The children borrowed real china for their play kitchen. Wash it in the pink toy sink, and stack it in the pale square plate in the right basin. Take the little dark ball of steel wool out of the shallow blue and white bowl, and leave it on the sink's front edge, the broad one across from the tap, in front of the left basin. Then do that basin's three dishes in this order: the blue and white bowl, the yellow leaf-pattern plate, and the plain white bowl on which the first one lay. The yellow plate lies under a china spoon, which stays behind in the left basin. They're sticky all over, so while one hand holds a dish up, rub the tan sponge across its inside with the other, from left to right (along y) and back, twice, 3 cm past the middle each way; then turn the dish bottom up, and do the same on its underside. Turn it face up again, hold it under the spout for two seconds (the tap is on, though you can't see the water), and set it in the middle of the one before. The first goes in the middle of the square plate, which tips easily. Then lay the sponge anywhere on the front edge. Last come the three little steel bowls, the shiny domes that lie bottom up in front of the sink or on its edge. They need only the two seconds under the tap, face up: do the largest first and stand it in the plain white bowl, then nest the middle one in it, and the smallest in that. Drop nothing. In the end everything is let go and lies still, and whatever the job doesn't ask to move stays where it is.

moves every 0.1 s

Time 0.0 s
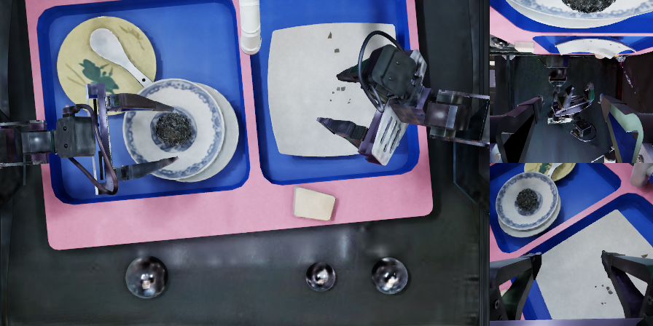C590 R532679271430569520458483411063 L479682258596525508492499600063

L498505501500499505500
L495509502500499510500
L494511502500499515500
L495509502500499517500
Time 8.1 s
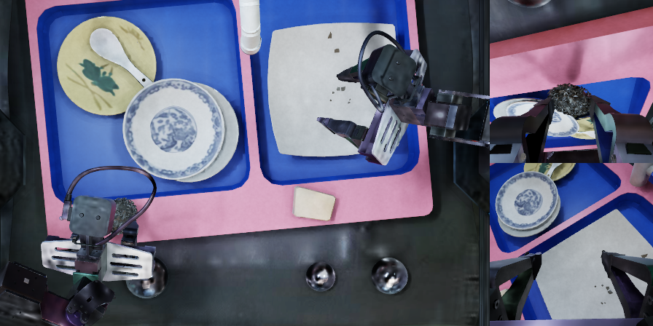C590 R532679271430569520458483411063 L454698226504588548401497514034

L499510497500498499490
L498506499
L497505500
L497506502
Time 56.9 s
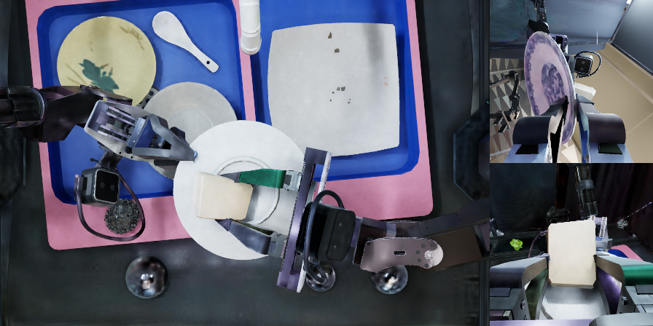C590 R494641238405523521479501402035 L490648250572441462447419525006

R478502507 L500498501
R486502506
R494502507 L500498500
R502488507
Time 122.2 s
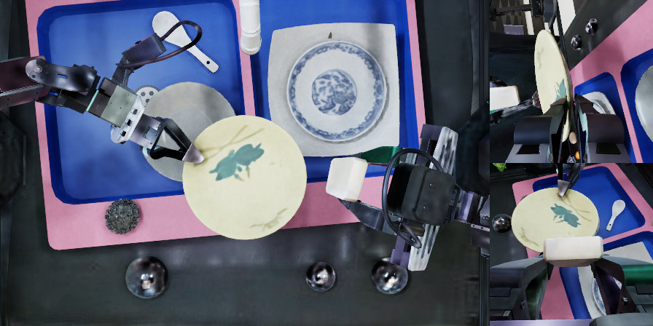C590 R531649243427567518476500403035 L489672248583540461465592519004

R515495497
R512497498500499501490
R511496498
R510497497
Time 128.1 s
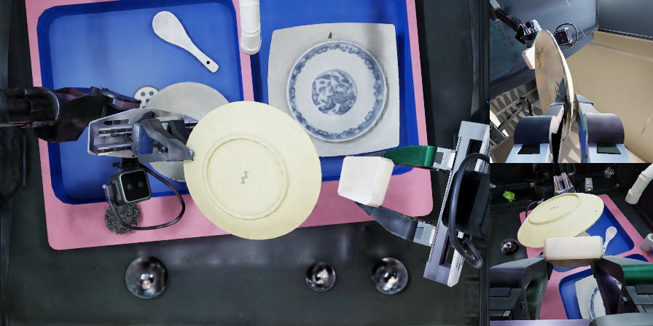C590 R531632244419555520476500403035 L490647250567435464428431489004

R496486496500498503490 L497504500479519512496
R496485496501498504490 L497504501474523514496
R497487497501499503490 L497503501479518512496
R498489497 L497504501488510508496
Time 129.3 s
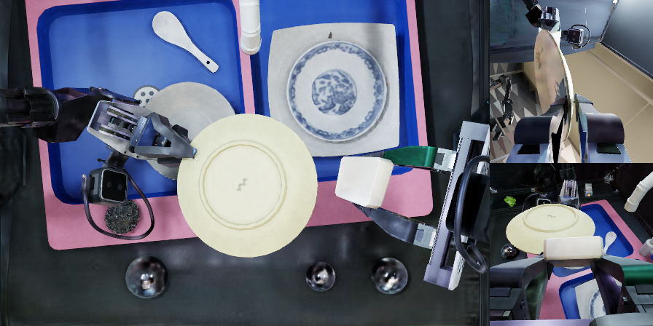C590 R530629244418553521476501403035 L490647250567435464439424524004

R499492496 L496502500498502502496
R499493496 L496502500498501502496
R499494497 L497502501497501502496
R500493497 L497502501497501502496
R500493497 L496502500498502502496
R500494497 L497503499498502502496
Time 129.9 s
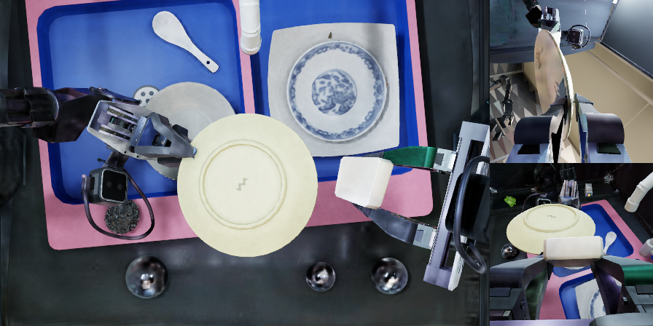C590 R530629244418553521476501403035 L490647251567435465439424524004

R500493496 L496502499498502502496
R500493496 L497502500498502502496
R499494497 L496502500498501502496
R499494498 L496502501497501502496
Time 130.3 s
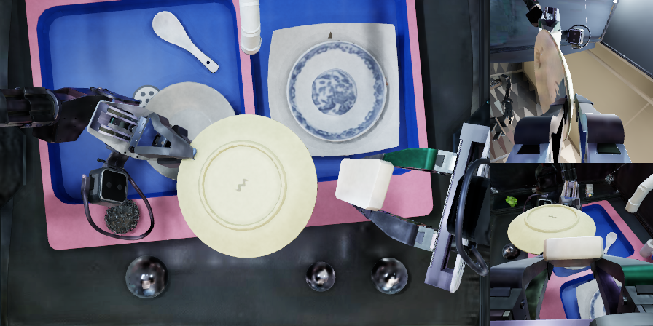C590 R530629243417553520477501403035 L490647250567435464439424524004

R500495498 L497502501497501502496
R500495498 L496501500498502502496
R499495498 L497503499498502502496
R499495498 L496502499498502502496
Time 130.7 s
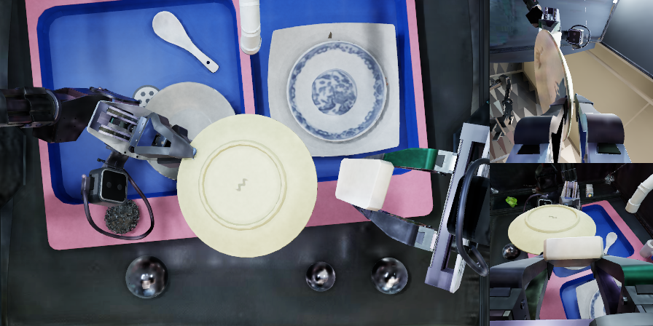C590 R530629243417552520477501403035 L490647250567435465439424524004

R500495498 L497502501497501502496
R500495498 L497502500497502502496
R499494498 L497502500498502502496
R500495498 L497502499498502502496
R500495498 L497502500498502502496
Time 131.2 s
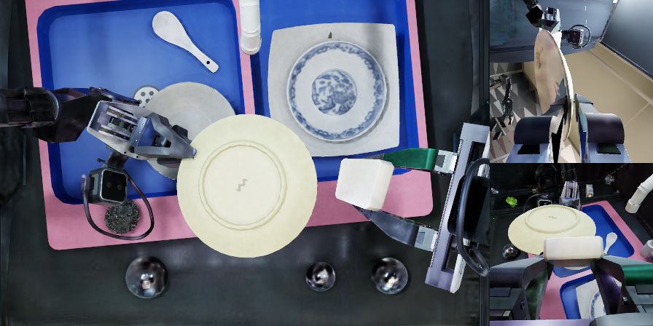C590 R530629243417552520477501403035 L490647250567435464439424524004

R500495498 L497502500498502502496
R500495498 L497502500497502502496
R500496498 L497502501498501502496
R499496498 L497502501498501502496
R493496498 L497502501497501502496
R487496498499499500490 L497502501498501502496
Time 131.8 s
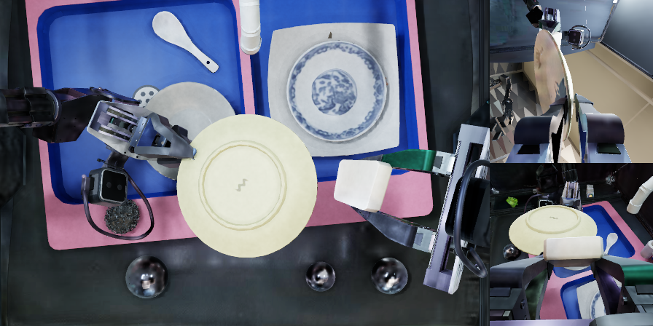C590 R529629242417553520477500403035 L490647250567435465439424524004

R474498498498499498490 L497502500498501502496
R464499500498500496490 L497502500498502502496
R466499500498501497490 L497502501498502502496
R465497499498500497490 L497502500498502502496
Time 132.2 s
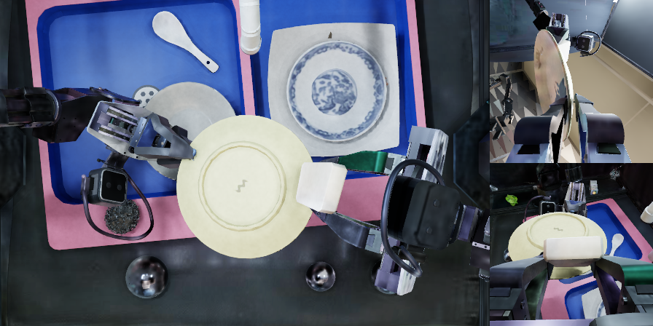C590 R518630242420557519477500403035 L490647250567435464440424524004

R463497498499500497490 L497502500498501502496
R461498500499500496490 L497502502497501502496
R459497500498500497490 L497502502497501502496
R459499500498500496490 L497502501497501502496
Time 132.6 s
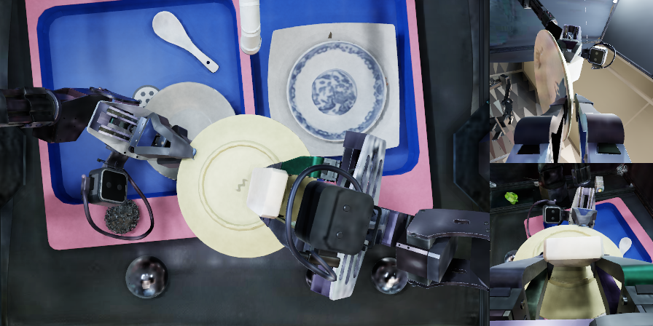C590 R504632241424562518478500403035 L490647250567435465439424524004

R463498500498500497490 L497502501498501502496
R466503500498500498490 L497502500498502502496
R469507500498500498490 L497503499498502502496
R477514501 L497502500498502502496
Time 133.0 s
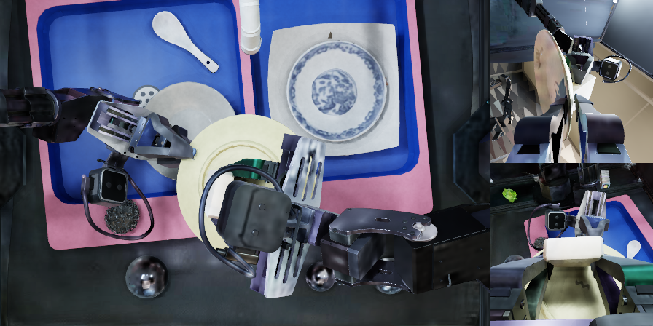C590 R493636240427566517477500403035 L490647250567435464439424524004

R485520501 L497502500498501502496
R492520500 L497503501497501502496
R497521501 L497502501497501502496
R499519502 L498500502
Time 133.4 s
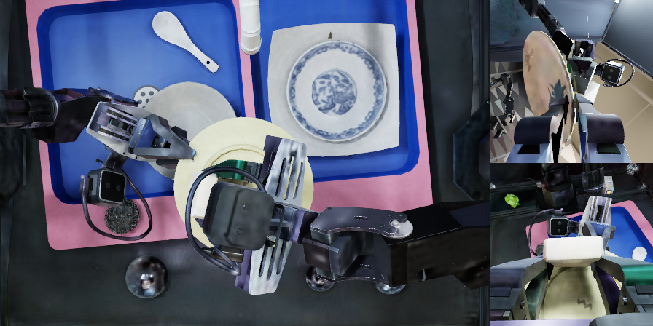C590 R489639240424563516479499402035 L490648250568436464440423524004

R501516503500501497490 L498500502
R510513503499501497490 L497499501
R518510502499502497490 L497499502
R531510501499502496490 L496497501497502500496
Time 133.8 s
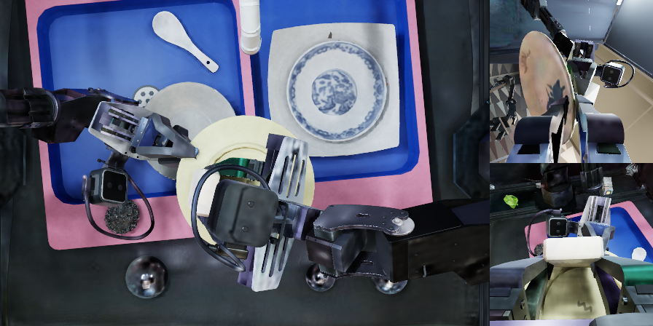C590 R490640240424562517478499402035 L491649251569437465441423523004

R543508500499501496490 L495497500498502500496
R539509498499500496490 L495497500498502499496
R538506499499501497490 L495496501497502499496
R542505498 L495497500497502499496
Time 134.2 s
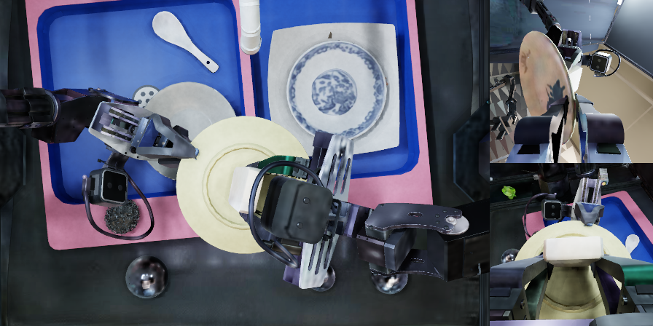C590 R503641241425564517477499403035 L490649250569437465441423524004

R533506498 L495496501498502499496
R525506498 L495497500498502499496
R521509498 L495497500497502499496
R510508498 L495497501497502500496
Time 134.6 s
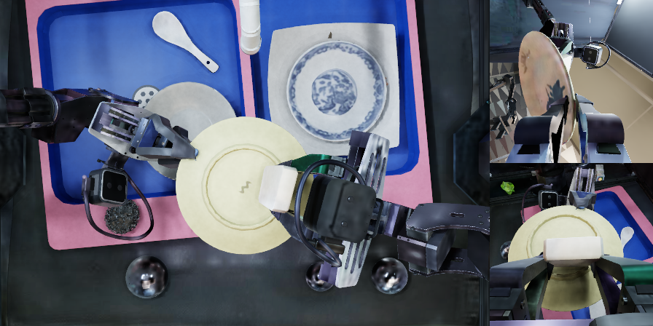C590 R510640241425563518477500403035 L490649250569437465441423524004

R498506497 L495497501497502500496
R481508498 L495497500497502499496
R468507498 L495497501
R474506499 L495497502
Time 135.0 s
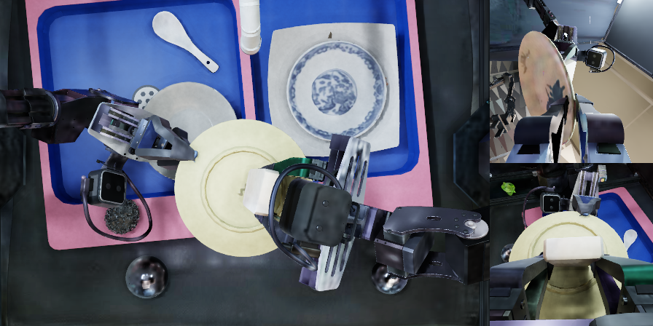C590 R504641240425564517477500403035 L490649250569437464442423525004

R472508500 L496497503
R465509502 L496497503
R468510503 L497497503
R475510503 L497497503
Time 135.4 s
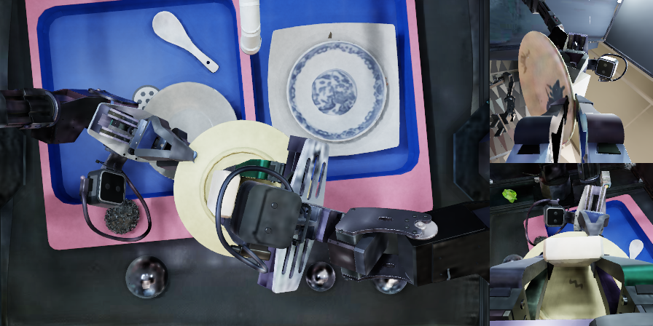C590 R494641240425564517477500403035 L490649249568437464442423525004

R478512502 L497497504
R492512502 L497497503
R507514501 L497497504
R524513501 L497497504
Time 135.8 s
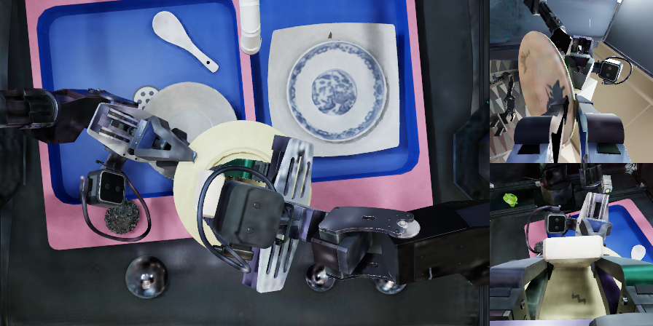C590 R491640240424563517478499402035 L490649249568437464442423525004

R537513501499500497490 L497497504
R536513500499501496490 L496496502
R537512497499500496490 L496497502
R542513497499500496490 L496497502
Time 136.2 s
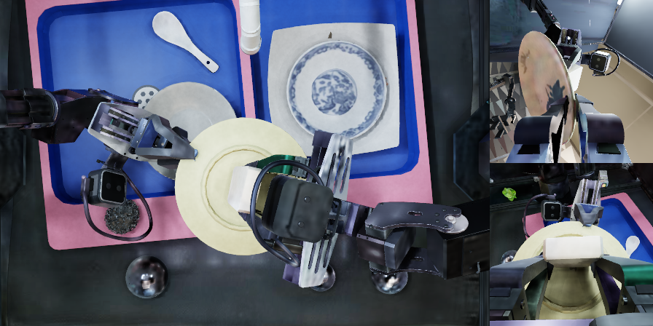C590 R502641241424563517478499403035 L490649250569437465442423524004

R534513497499500496490 L496496502
R526513499500501496490 L496496501
R522515498499501496490 L496497501
R511513498499500496490 L496496501
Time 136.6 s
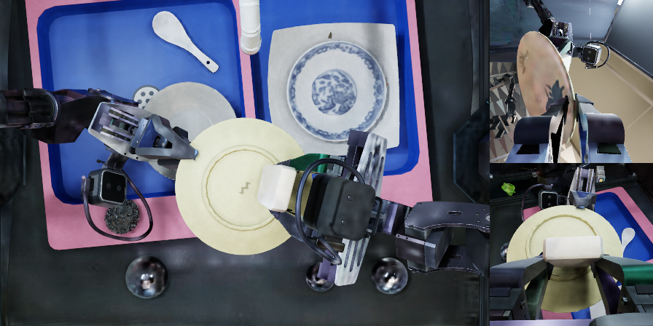C590 R510641241424563517477499403035 L490649250569437465442422524005

R499510497500500496490 L496496501
R482508498500500496490 L496496502
R468507498499500497490 L496496502
R474506499 L496497503
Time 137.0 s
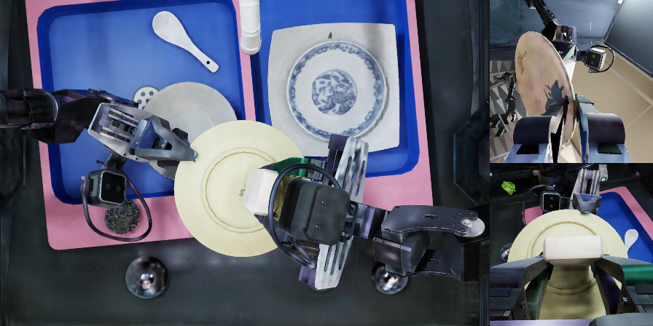C590 R505642240425564517478500403035 L490649250569437464442422525005

R472506502 L496496503
R465507502 L496496504
R468508503 L497497504
R474509503 L497497504
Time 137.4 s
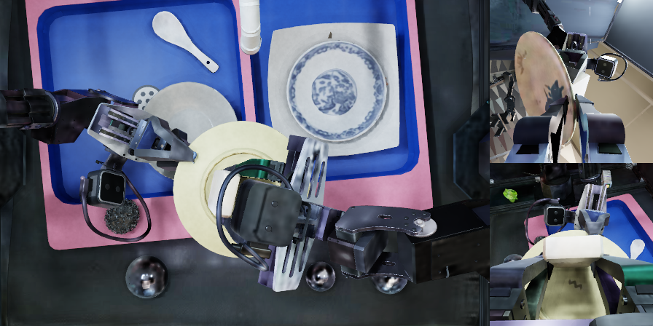C590 R494641240425563516478499402035 L490649249568437464442423525005

R478511503 L497497504
R485510502 L497497505
R491512502 L498497505
R499500502500501497490 L498497505
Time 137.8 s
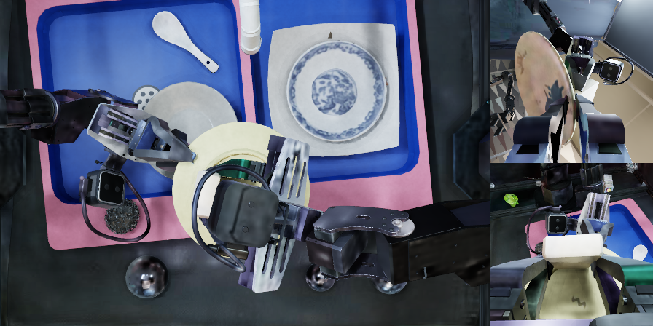C590 R490641240424563516478499402035 L490649249568436463442423525005

R504487502500501497490 L498497505
R517481502 L498497505
R530478502 L498498503
R535475501 L497498503
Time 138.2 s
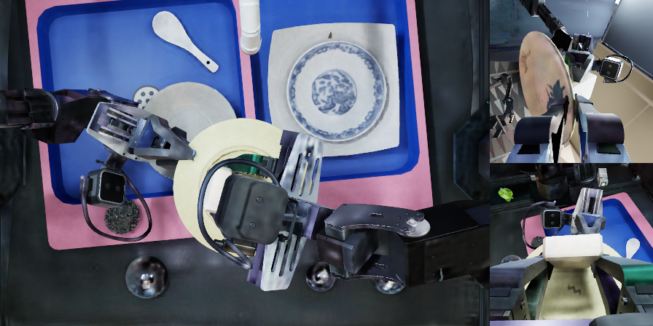C590 R495637242427566518476500403035 L490648250568436465441424525004

R540480499 L498499502
R544486497 L498500502
R546489498 L498500503
R534491498 L498500503
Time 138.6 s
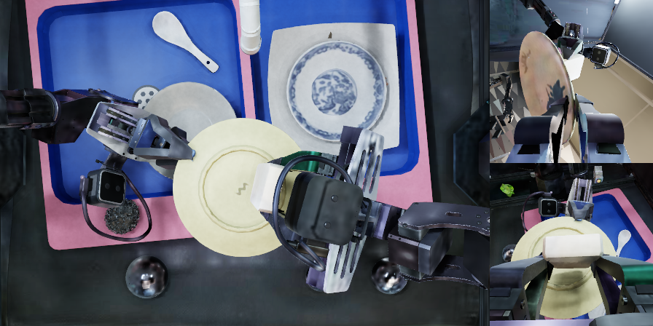C590 R508633242427566518476500403035 L490648250568435465440424525004

R534492499 L498500502
R538493499 L498500502
R544493499 L498500502
R533494497 L498499502
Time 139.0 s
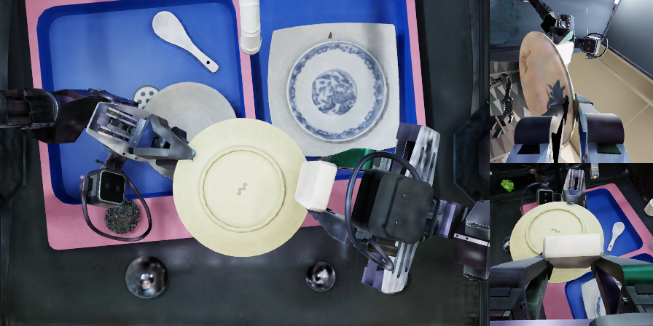C590 R520631242427566518476500403035 L490648250568435465440424525004

R530496498 L498499502
R529498499 L498500501
R528498499 L498500502
R523497499 L498500502
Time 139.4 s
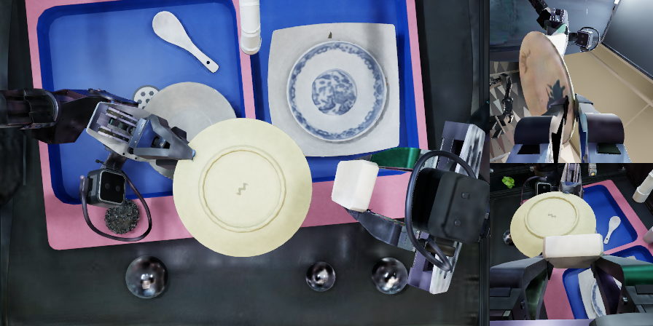C590 R529630243426565518476499403035 L490648250568435465440424525004

R519499500 L498499502
R516499499 L498500502
R513500499 L498500502
R511500499 L498500503
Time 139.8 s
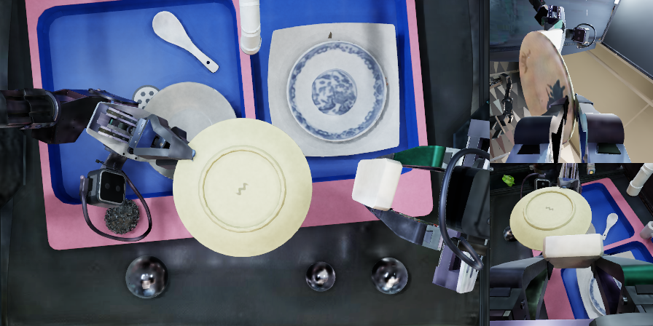C590 R534629243426565518476499403035 L490648250568435465440424525004

R510501499 L498500502
R510501499 L498499502
R510500498 L498500501
R508500498 L498500502
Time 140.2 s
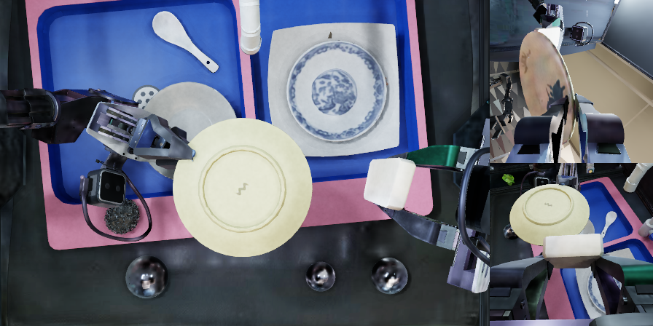C590 R537629243426565517476499403035 L490648250568435465440424525004

R505501498 L498500502
R502502499 L498500502
R501502500 L498500502
R502502499 L498499502
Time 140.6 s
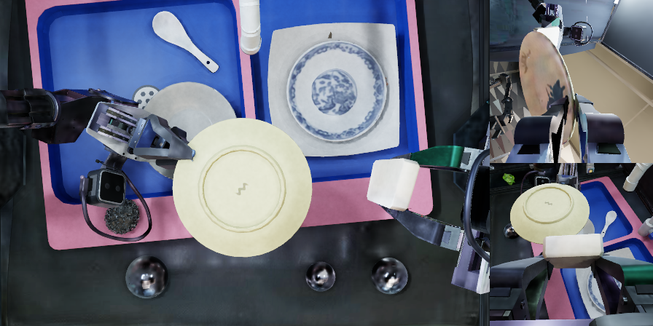C590 R538629243426565517477499403035 L490648250568435465440424525004

R501502499 L498500502
R501501499
R501503499 L498501500
R501502499
R501502499
R501502499
R501502499 L499501501
R501502499
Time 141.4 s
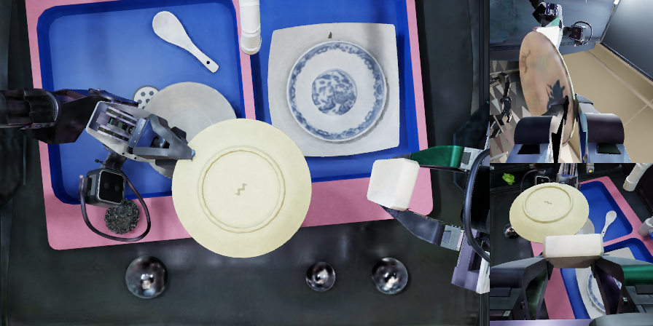C590 R538629243426565517476499403035 L489648250567435465441424526004

R501502499
R501501499
R501501498
R501502499
hold
R501501499
R501502499
R501502499 L499500501516486493496
